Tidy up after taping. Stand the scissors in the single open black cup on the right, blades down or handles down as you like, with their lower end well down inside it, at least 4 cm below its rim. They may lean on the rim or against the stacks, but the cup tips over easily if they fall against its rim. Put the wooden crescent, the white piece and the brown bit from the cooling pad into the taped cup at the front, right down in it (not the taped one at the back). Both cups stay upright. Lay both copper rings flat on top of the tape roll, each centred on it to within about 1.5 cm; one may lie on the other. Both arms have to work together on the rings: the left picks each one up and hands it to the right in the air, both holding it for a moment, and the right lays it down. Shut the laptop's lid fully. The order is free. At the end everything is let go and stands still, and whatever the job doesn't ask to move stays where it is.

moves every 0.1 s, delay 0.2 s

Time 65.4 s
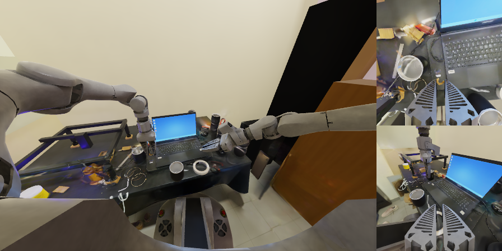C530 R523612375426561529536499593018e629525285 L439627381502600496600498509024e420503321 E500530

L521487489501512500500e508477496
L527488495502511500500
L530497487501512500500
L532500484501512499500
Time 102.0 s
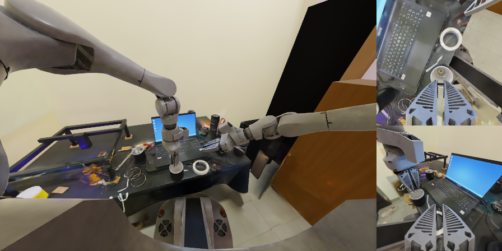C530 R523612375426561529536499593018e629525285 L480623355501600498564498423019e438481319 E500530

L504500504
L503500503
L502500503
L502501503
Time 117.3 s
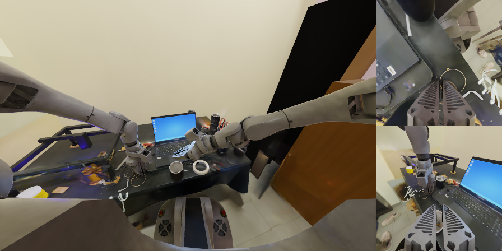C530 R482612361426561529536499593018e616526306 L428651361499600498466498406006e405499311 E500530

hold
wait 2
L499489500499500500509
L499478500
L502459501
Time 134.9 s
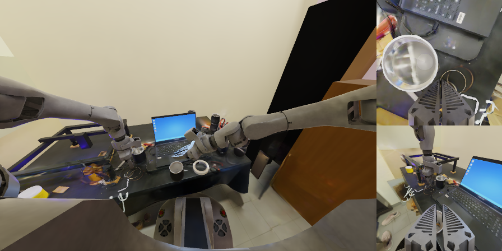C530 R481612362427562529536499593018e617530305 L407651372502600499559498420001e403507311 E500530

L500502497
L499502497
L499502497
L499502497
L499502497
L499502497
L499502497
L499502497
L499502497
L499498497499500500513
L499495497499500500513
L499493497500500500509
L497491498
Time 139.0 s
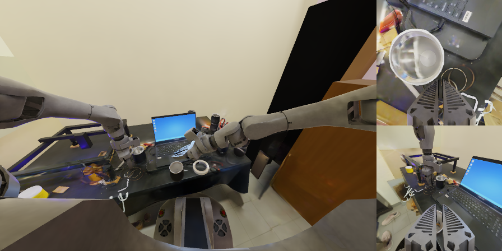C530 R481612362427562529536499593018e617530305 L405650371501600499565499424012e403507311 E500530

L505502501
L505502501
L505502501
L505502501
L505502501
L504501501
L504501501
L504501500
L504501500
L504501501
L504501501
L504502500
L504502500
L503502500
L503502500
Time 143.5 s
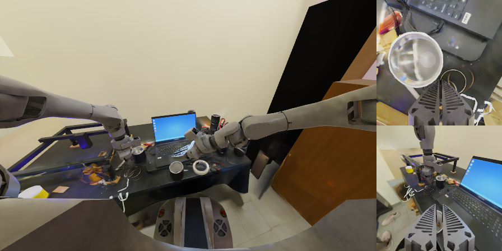C530 R481612362427562529536499593018e617530305 L406649371501600499565498424003e403506311 E500530

L499443504
L500442504
L515449507501503500500
L529457508501505500500e505482496
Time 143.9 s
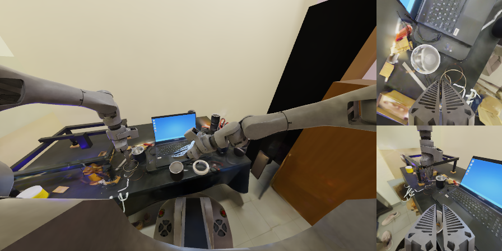C530 R481612362427562529536499593018e617530305 L406630371501600498565497424003e401496306 E500530

L535476508501506501500e508491504
L533494504500505501500
L535501502499506500500
L536502502499506500500
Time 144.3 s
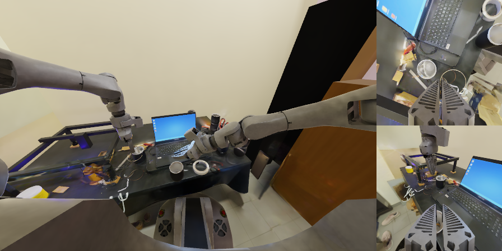C530 R481612362427562529536499593018e617530305 L418616374501600500560499420003e403489305 E500530

L537502503499506500500
L536503502499506501500
L536503503499505501500
L536503503499505500500
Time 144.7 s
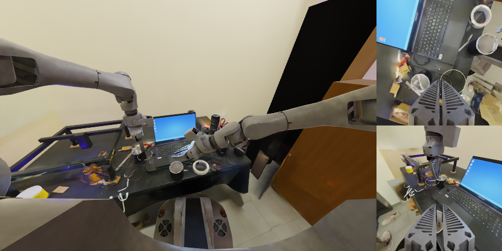C530 R481612362427562529536499593018e617530305 L433616376501600499553499415003e409489310 E500530

L536503503499506500500
L536503503499506500500
L536502503499506500500
L536502503499505501500
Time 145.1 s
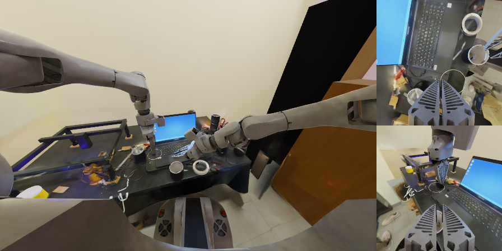C530 R481612362427562529536499593018e617530305 L447616378501600499546498411003e418489315 E500530

L537502502499505501500
L533503501499505500500
L527503501499504500500e523497506
L523502500500504500500e521496505
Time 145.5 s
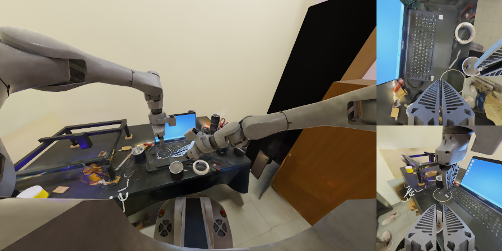C530 R481612362427562529536499593018e617530305 L462616380501600499539498408003e427489320 E500530

L517498504501503500500
L513499503500502499500
L513500502
L513501501500502500500
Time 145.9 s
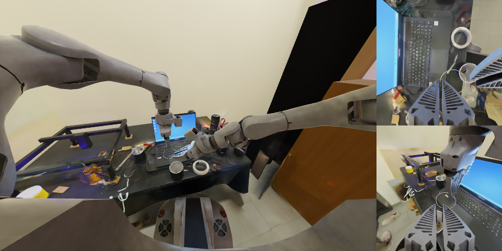C530 R481612362427562529536499593018e617530305 L469617381500600498535498406003e434489322 E500530

L511501500
L509501499499502500500
L508501499
L507501501
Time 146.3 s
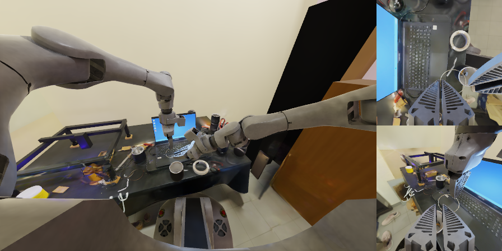C530 R481612362427562529536499593018e617530305 L473616382500600498533498406003e437489322 E500530

L507501502501502500500e509496500
L506501501e508495499
L506498502
L503499501
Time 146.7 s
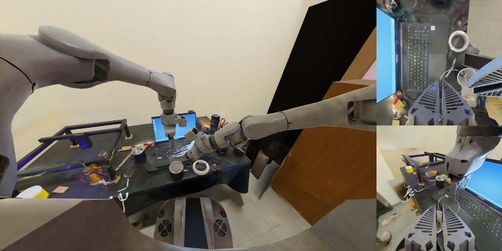C530 R481612362427562529536499593018e617530305 L475617381500600498532498405003e440489323 E500530

hold
L502499500
L502499500
hold
hold
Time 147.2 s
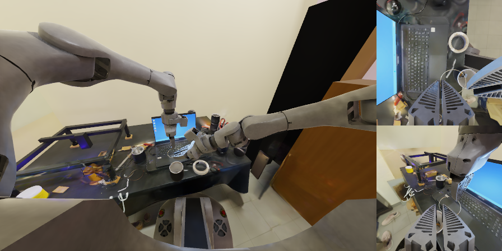C530 R481612362427562529536499593018e616531305 L476617382500600498531499405003e441488323 E500530

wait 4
R495505502
R491508503501499500500
R490508503
R491506504
R495503503
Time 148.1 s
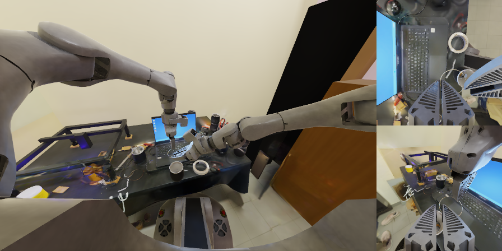C530 R479614362427562528535499594018e615532306 L476617382500600498531498405003e441488323 E500530

R495501502
R495502503
R494503503
R494503503
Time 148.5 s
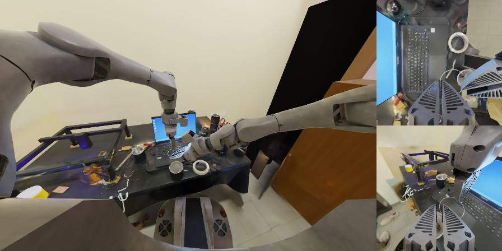C530 R477616363427562528535499594018e613533308 L476617382500600498531498405003e441488323 E500530

R493502503
R495501502
R498500501500500501495
R499499502500500501495
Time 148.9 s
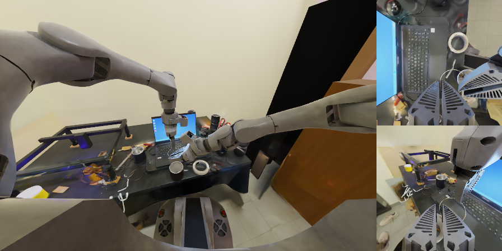C530 R476618364427562528535499594018e611534309 L476617382500600498531498405003e441488323 E500530

R499499501500500501495
R499498500500500501495
R499498500500500500495
R499499500500500500495
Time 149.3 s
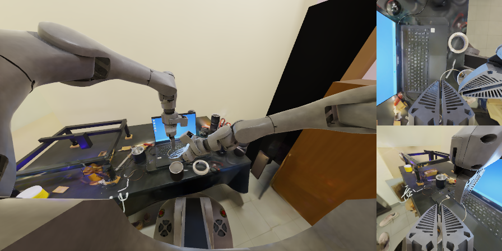C530 R475618364426562528535499594008e611534310 L476617382500600498531498405003e441488323 E500530

hold
hold
hold
R499498500500500500508
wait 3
L500500501500500500514
L500500501500500500510
hold
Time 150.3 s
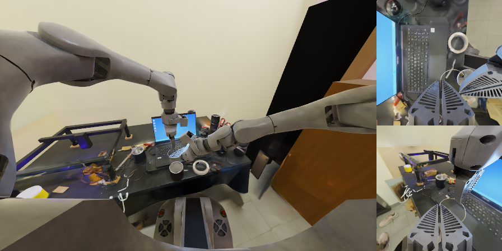C530 R475618364427562528535499593003e611534310 L476617381500600498531498405006e441488323 E500530

hold
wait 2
L498486503500498499500
L497471505501497499500
L495470507502497499500
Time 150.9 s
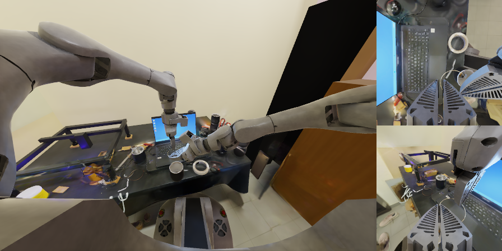C530 R475617364426562528535499594003e611534310 L476616382501600498531498405013e440487322 E500530

R515502500 L490478513505492497500
R530503500 L486483521508487494500
R526503502 L486491515505489496500
R526503503 L486494512504490497500
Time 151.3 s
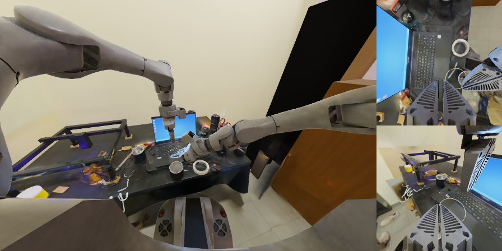C530 R479618363426562528535500594003e613534308 L475606387505600505538502408013e436483319 E500530

R531505501 L488493514505489496500
R534506502 L485494514505489495500e483496493
R533509503e517508474 L485494514505489495495e484496492
R533513502e515510474 L490487521508489495495
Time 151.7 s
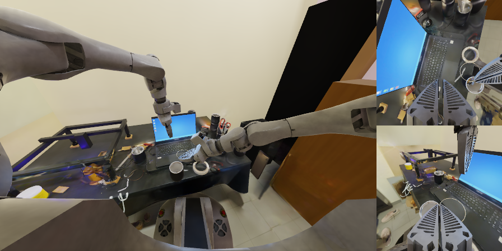C530 R490620363426562528535500594003e620534300 L470602394509599514552507415013e428483317 E500530

R533519499 L490490517507489495495
R531522499 L487493514506489495495
R530525500 L487494515506489495500
R528525499 L489494515506489495500e487500493
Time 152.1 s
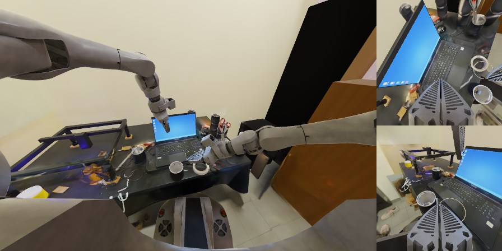C530 R503624364426561528535499594003e625536291 L466597401513596526564512424000e421483314 E500530

R524528498 L489493516506489495500e487500493
R522532498 L489487521508488494509
R517529496 L490491516506490495500
R509526496 L488493517506489495500
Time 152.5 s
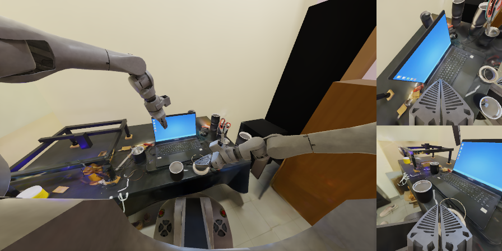C530 R513634365426561529536499593003e627539286 L461594409514592537576514437000e415484311 E500530

R504525496 L487490522509486493500
R501517495500499500516 L484489525510484492500
R500508495500499500516 L483489524509484492500
R500504496500499500510 L483488525509484492500
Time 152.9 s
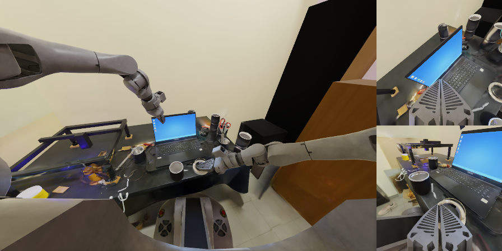C530 R517642365426561529536499593006e626542286 L456589418514585551587514453000e409486308 E500530

R501504497 L483489526509484492500
R500504496 L483492527509484493500
R500503496 L483495528509485493500
R500503496 L489500517505491495500e494515502
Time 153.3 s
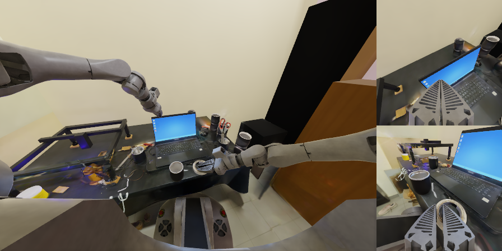C530 R517643365426561529536499593018e626543286 L449583429509575565597509476000e404490306 E500530

R500503496 L488505517504492496500e497517505
R500503496 L481511524505489496500
R500503496 L482510526506489495500
R500502498 L487515526504492496500
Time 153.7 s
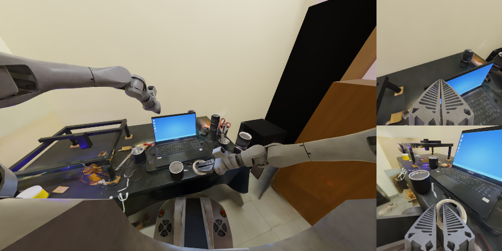C530 R517643365426561529536499593018e626543286 L444581439504568574600503492000e403495308 E500530

L489521526503494498500
L493521523503496499500
L496518517502497499500
L498517512
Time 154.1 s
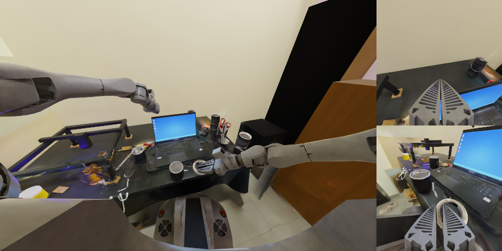C530 R517644364426561528535499594018e626543286 L438586450498562578600498503000e407501313 E500530

L500516509
L500514507
L500513505
L500511504
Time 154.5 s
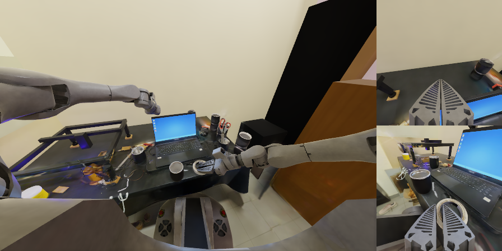C530 R517644364426561528535499594018e626543286 L437591455497561579600497505000e411505316 E500530

L500509503
L500508503
L500509503
L499509503
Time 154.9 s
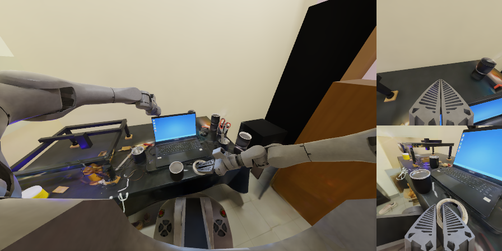C530 R517644364426561528535499594018e626543286 L437594457497561579600497505000e413507318 E500530

L499508502
L500505500
L500504499
L500503499
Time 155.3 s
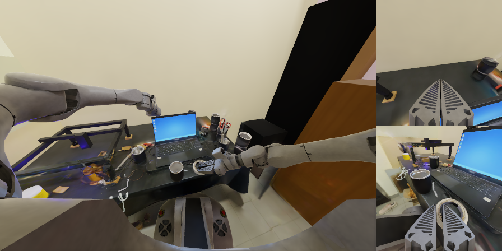C530 R517644364426561528535499594018e626543286 L437596458497561579600497505000e414508319 E500530

L500503499
L500503499
L500503499
L500502499
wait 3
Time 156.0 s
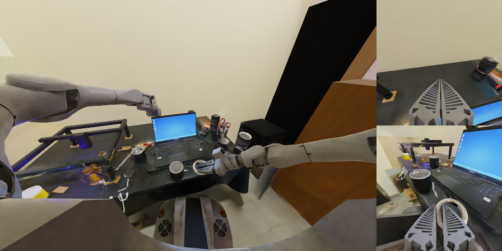C530 R517644364426561528535499594018e626543286 L437597458497561579600498505000e414508319 E500530

R500485500 L501499491497500500500
R500470500 L503497482494500500500
R502470503 L503496483494500499500
R502469504 L505494479493500499500
R502465503 L506495471490500499500
R501472505 L505496478492500499500
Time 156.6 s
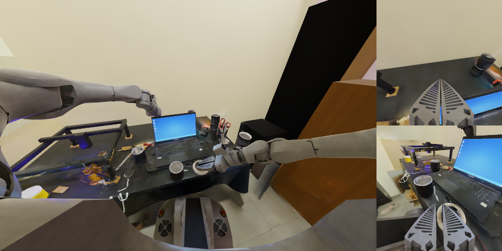C530 R516635363426561528534499594018e628539284 L439596453497566575600498505000e413505318 E500530

R501486506 L505497476491500499500
R501495504 L508498467488500499500
R501497502 L508497468489500499500e497493496
R501497502 L508498468490501499500e497494497
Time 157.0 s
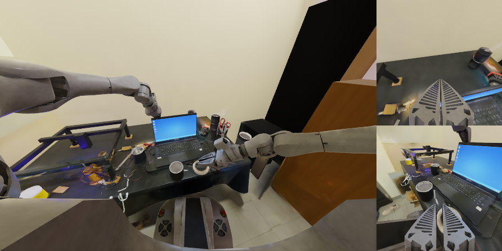C530 R516627363426561528534499594018e630536281 L441595442498575566600497506000e412500316 E500530

R500497503 L508506463488501499500
R500498503 L507506465488501500500
R500498503 L508506466488501500500
R501498503e500493504 L509506465488500500500
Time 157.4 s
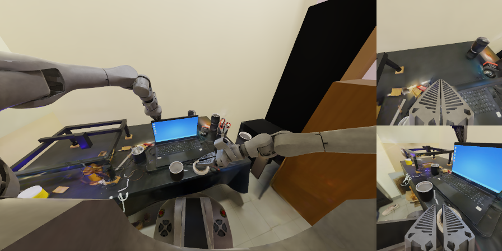C530 R516627363426561528534499594018e630536281 L444594430499584554600497507000e411497314 E500530

R501498503e500492504 L508505469490500500500
R499492508 L508508471491501499500
R499494506 L509512467490501499500e506489499
R500497504 L508512470491501499500e508487500
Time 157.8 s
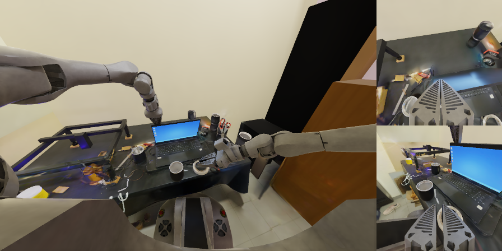C530 R517628363426562527534499594018e630535282 L447597417499591541600498507000e413495315 E500530

R500497503 L512506476495501499500
R500497503 L513512473495501499500
R500497503 L510515475495500498500
R500497503 L508518476495500499500e503494500
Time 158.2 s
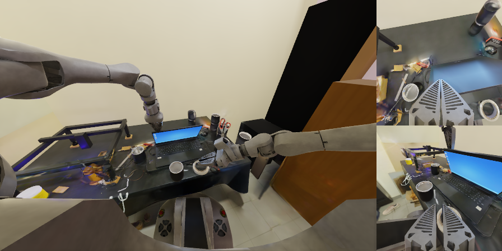C530 R517627363426561528534499594018e630534282 L450603405499595530600499507000e414492315 E500530

R499497503e500493504 L508524474495500499500e505494501
R500498502e499493504 L511514482497500499500
R499495506 L510518483
R499497504 L509526480498500499500
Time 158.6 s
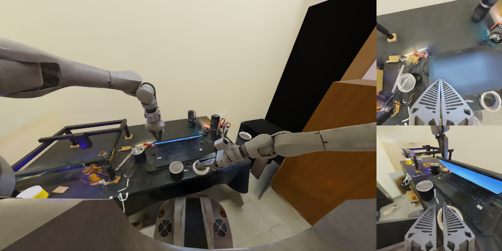C530 R517628363426562528535500594018e630534283 L452612395500597524600499507000e414492315 E500530

L506526481e501503502
L505526485498500499500e504503504
L507521491
L504516493
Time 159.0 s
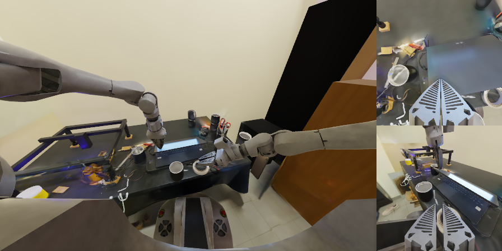C530 R517627364426561528535499594018e629533283 L454622387500598521600498507000e414494315 E500530

Re499494504 L503516493498500499500
Re499493504 L502517495
R499496504 L501517494
R500498503 L501510496e506499504
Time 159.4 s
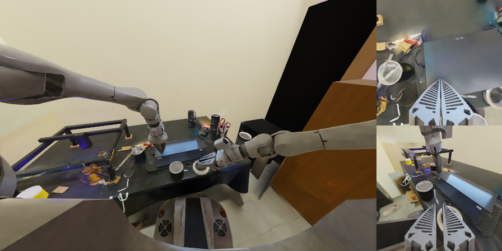C530 R517628363426562528535500594018e629532284 L456628385501598520600497507000e414496316 E500530

L502508498e508498504
L505504502
L504505499
L502507498499499500500
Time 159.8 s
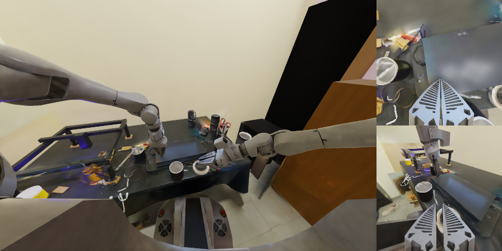C530 R517627364426561528535499594018e629531284 L456634383501598519600498506000e416497318 E500530

L502507498
Re499493504 L501507498
Re499493504 L501506498
R499495504 L502505499
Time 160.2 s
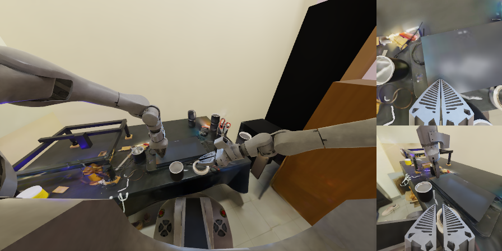C530 R517627363426561528535500594018e629531285 L456636383501598519600498507000e417498318 E500530

R500498502 L501503500
hold
hold
hold
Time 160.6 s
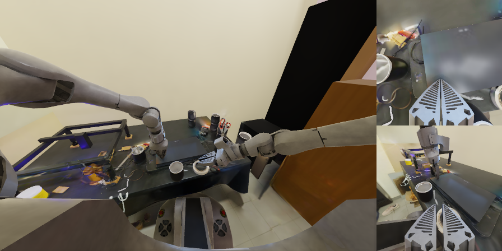C530 R517626364426561528535499594018e629529285 L456638382501598518600498507000e417499319 E500530

R500500500500500500540 L501485498500500500490
R500500500500500500540 L502471495
R500500500500500500524 L503465493500500499540
R500500500500500500506 L503468494500500499540
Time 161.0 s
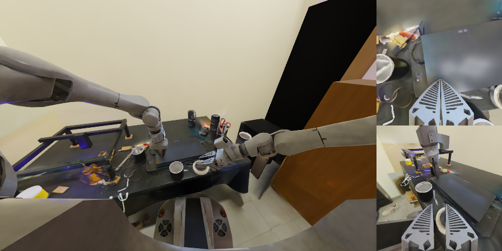C530 R517627364426561528535499594046e629529285 L456635382500598519600498507000e416497318 E500530

L503473495499500499540
L503478495499500500525
L502487496500500500515
L502489497500500499506
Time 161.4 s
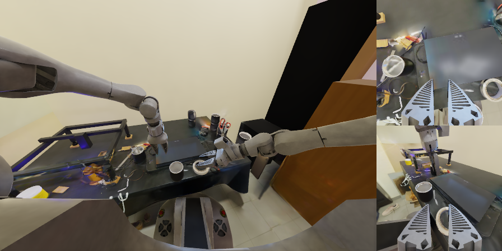C530 R517627364426561528535499594060e629529286 L457624380501598518600498507050e414491314 E500530

Re499494504 L501488498e505486496
Re499494504 L502488497e507484497
R499497504 L505487501
R499498503 L504490500
